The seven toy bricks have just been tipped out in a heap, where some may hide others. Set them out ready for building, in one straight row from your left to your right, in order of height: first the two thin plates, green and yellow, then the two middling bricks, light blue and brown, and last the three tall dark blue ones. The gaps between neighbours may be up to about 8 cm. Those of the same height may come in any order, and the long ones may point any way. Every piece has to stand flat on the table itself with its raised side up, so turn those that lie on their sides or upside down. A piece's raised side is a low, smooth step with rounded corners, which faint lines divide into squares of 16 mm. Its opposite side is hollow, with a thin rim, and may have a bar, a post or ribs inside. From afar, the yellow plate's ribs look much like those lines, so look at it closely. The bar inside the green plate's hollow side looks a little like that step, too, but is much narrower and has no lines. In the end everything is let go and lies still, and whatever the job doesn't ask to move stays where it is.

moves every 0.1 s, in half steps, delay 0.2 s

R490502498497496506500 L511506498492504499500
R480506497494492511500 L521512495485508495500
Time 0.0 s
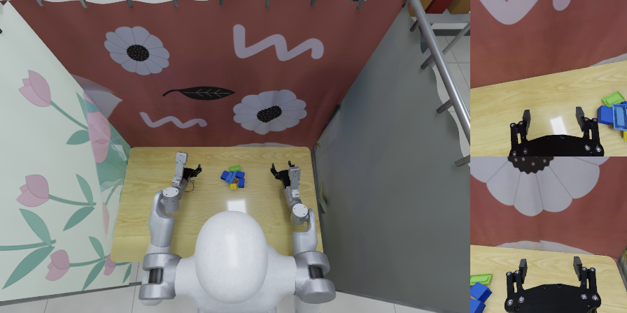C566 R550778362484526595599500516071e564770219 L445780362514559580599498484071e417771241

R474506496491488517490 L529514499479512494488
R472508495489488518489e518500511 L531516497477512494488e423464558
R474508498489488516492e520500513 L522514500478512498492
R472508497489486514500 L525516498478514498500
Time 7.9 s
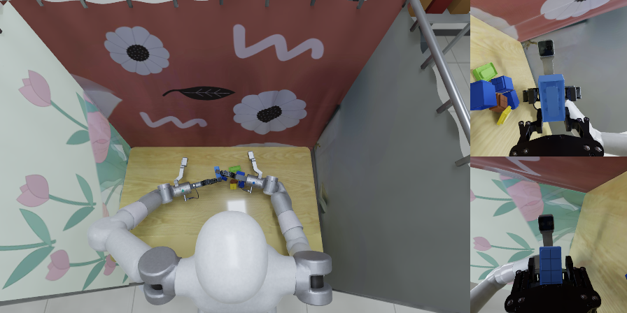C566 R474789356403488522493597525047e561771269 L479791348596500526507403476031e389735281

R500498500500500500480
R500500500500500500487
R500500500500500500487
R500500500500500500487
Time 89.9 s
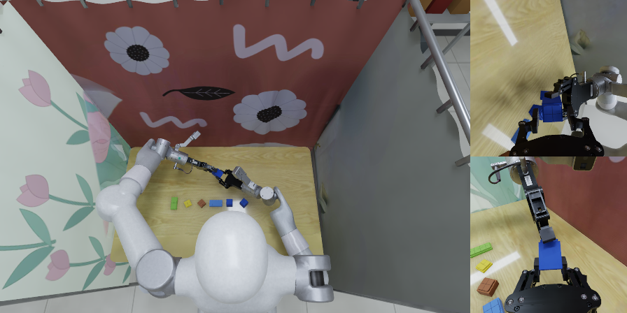C566 R477791354417526549550500586031e569774250 L473788356585549481544414475044e401717303

L511508494
L505504497500500502473e503492505
L502504498500500502473e503490505
L500502498500502502482
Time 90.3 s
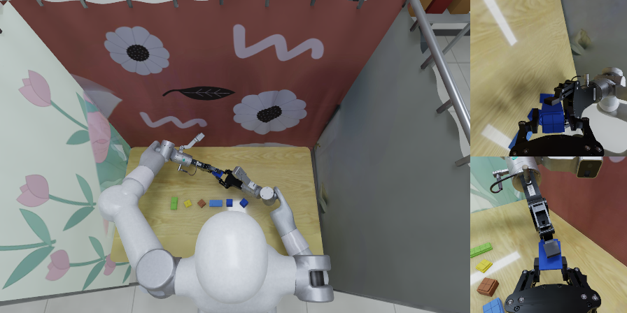C566 R477791354417526549550500586031e569774250 L476789355585549481544414475037e402718303

L502500498500500500487
L500500498500500500487
L502498498500500498487
L500500498
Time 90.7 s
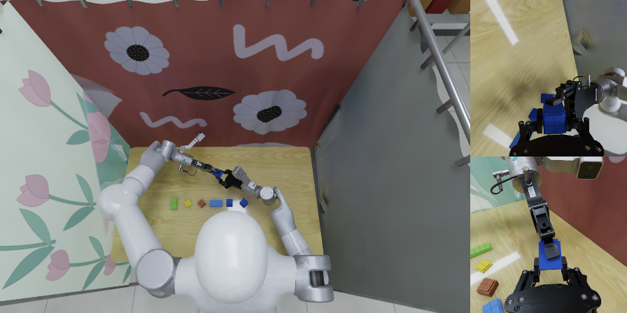C566 R477791354417526549550500586031e569774250 L476790356585550481545414475031e402717303

hold
hold
hold
R500500500500500500514
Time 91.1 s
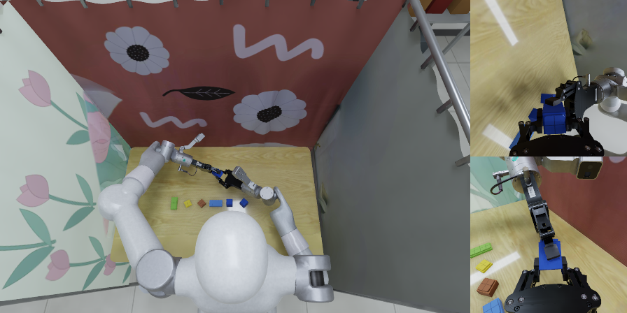C566 R477791354417526549550500586031e569774250 L476790356585550481544414474031e402717303

R500500500500500500512
R500500500500500500509
hold
hold
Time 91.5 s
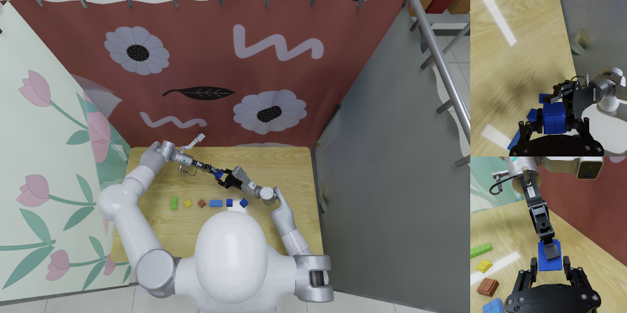C566 R477791354417526548550500586041e569774249 L476789355585549481543414475031e402717303

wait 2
R513496494
R524494488
R557492487498508498500 L507498495505506505490
R581490489498514498500 L514496490513514508490
R605494501498524498500 L529488483526526514490
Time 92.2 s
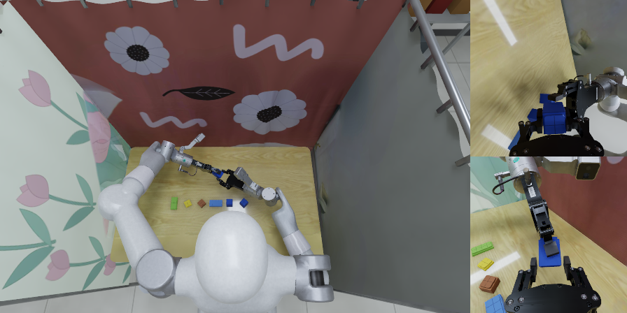C566 R481790352417527550552500586041e572773246 L476790355584550480545415473031e402716303

R620502512496530497500 L540486476535536520490
R618504512494532497500 L560486467537540518490
R619504514495532495500 L572496459537540518490
R619502514496532497500 L586512447535538518490
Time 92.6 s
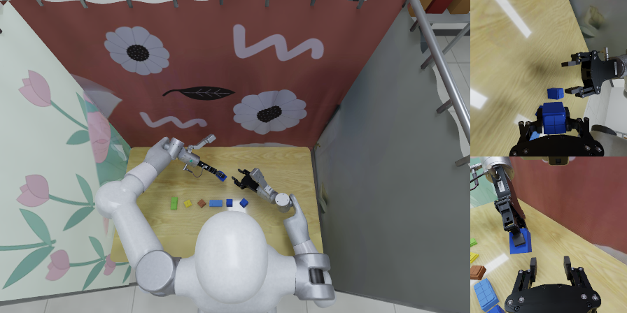C566 R504789354429529564567501574042e577771236 L483789350571566476546430445031e404711305

R619502514496532497500 L597520441534536518490
R617502514494532497500 L600528436532536517490
R617500516495532495500 L602528436532536515490
R619498516497532495500 L595532439532536517490
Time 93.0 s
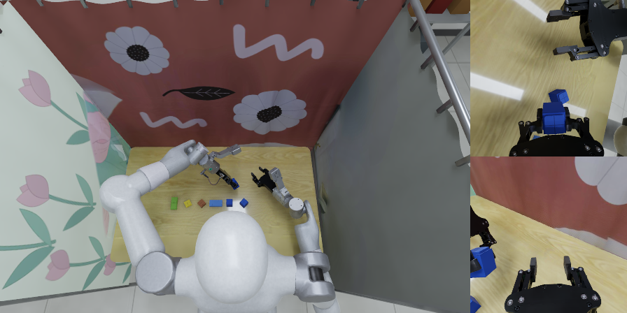C566 R528789358446533578582502557042e579769227 L501795340554581479538453420031e411708309

R617498516496532497500 L589536442534538518490e577518527
R611498517496532499500 L573542449535540520490e581516524
R607496516496530497500 L564546454537542522490
R577496511498522498500 L548554467531536519490
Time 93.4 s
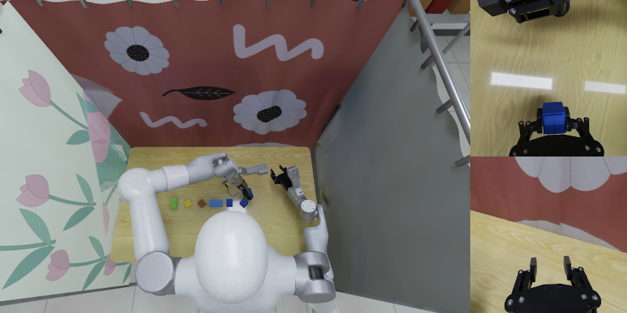C566 R551789361466536587593500536042e578768223 L517803330538592489519480404031e424710314

R551496509500514500500 L537558474524528514490
R524498504500506502500 L518556487513516508490
R510500502 L512546488504508503490
L502530498
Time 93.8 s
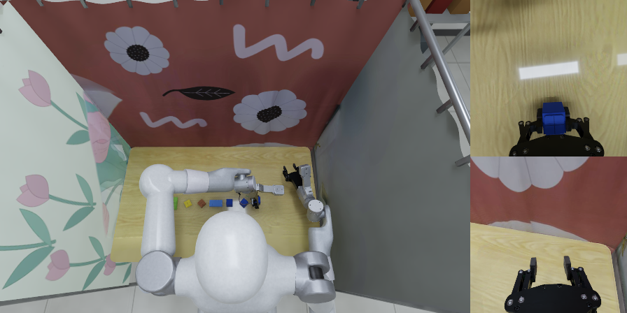C566 R563789363476538590597500526042e577768223 L525814325527596500500499400031e438713316

L501516496e501522496
L500504498e496516497
L501500496
hold
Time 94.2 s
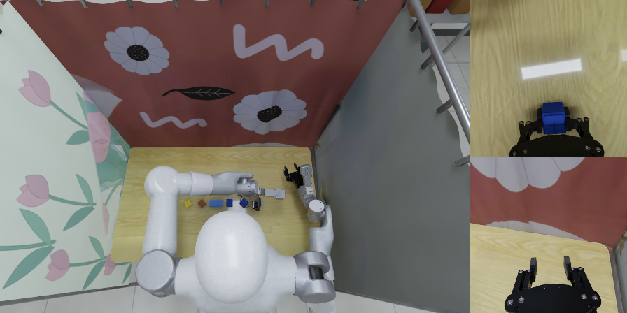C566 R563789363476538590597500526042e577768223 L525818325526596500500500400031e440716316

hold
L500500500500500500515
L500500500500500500515
L500500500500500500512
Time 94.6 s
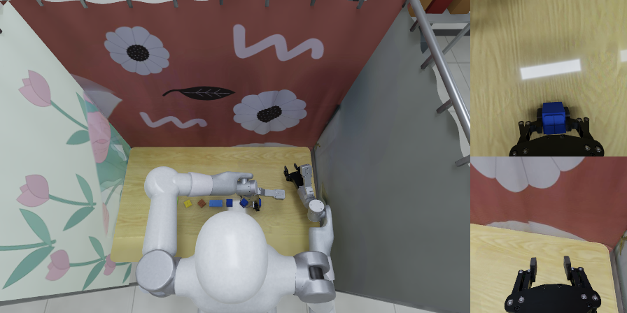C566 R563789363476537590597500526042e577768223 L525818325526596500500500400032e440717316

hold
hold
hold
hold
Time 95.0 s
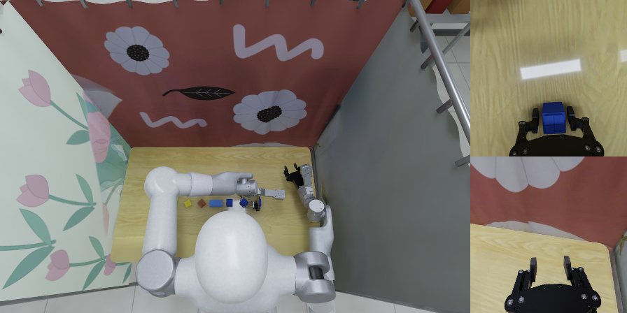C566 R563789363476537590597500526042e577768223 L525818325526596500500500400044e439716316

L498488500
L498476500
L496448501
L493426503
L495412505
L497410504
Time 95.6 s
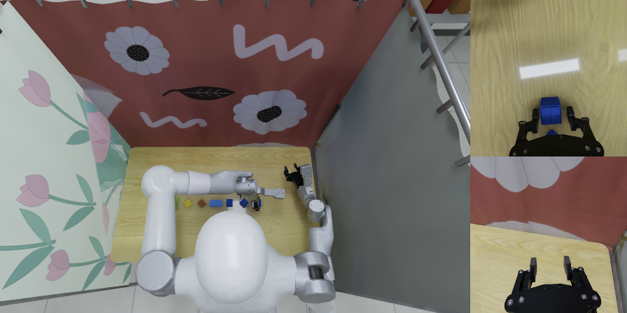C566 R563789363476537590597500526042e577768223 L524809325526597499500499400044e437712316

L501430504
L501450504
L500476502
L502490502e506480501
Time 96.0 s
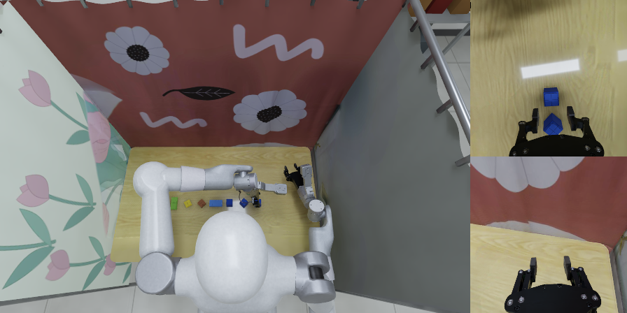C566 R563789363476537590597500526042e577768223 L524796325526596500500500400044e434705316

Le508486501
hold
hold
hold
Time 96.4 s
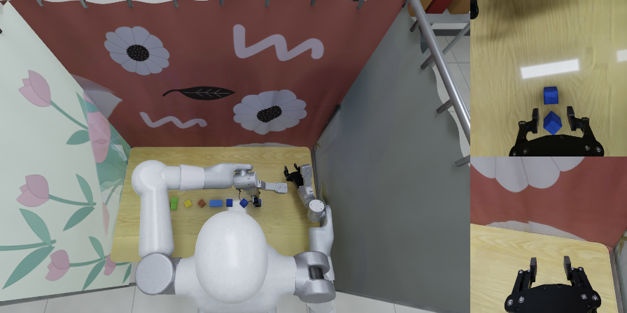C566 R563789363476537590597500526042e577768223 L524794325527596499500499400044e434702316

hold
hold
hold
hold
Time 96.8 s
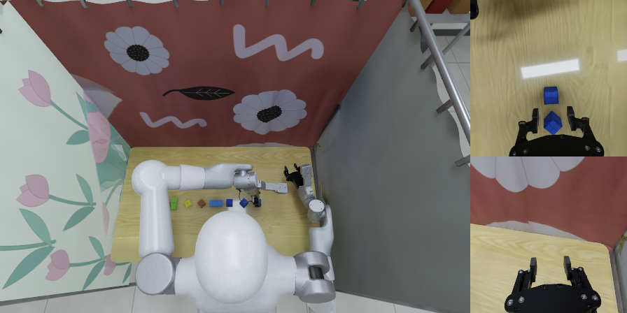C566 R563789363476537590597500526042e577768223 L524794325526596500500500400044e434702316

hold
hold
hold
hold
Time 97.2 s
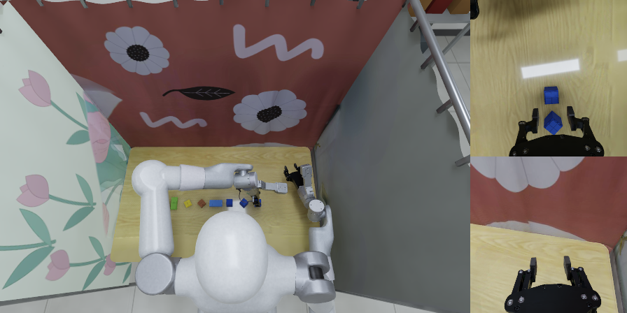C566 R563789363476537590597500526042e577768223 L524794325526596500500500400044e434702316

hold
hold
hold
hold
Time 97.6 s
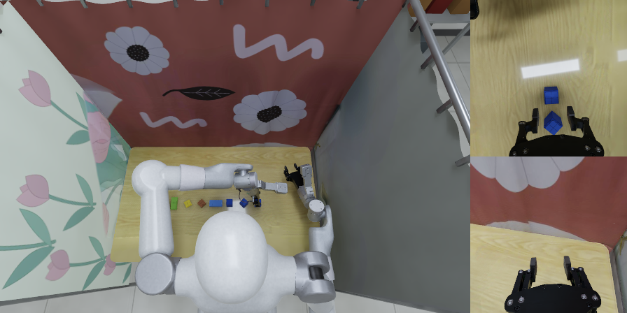C566 R563789363476537590597500526042e577768223 L524794325526596500500500400044e434702316

done
